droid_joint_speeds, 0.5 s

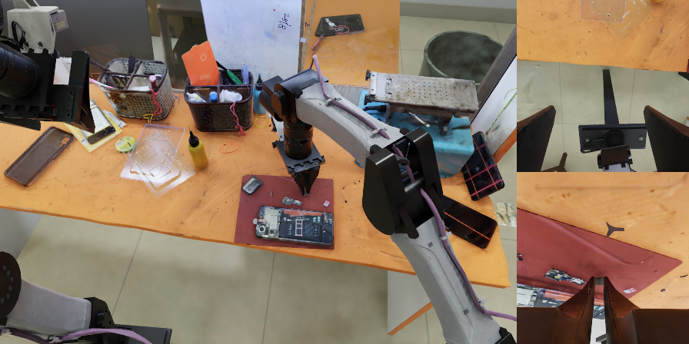R joints 37 149 137 -83 0 14, 350 -36 22, -6 -4 -100, 39 -92 1, 8. L joints 10 85 111 -88 6 10, 271 348 306, 47 -2 -88, -3 -100 1, 87. Camera -76 -2 712, 55 8 -83, 8 -100 -4

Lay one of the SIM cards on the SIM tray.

[0.08, -0.24, -0.25, 0.00, 0.01, -0.32, 0.95, 0.00, 0.00, 0.00, 0.00, 0.00, 0.00, 0.00]
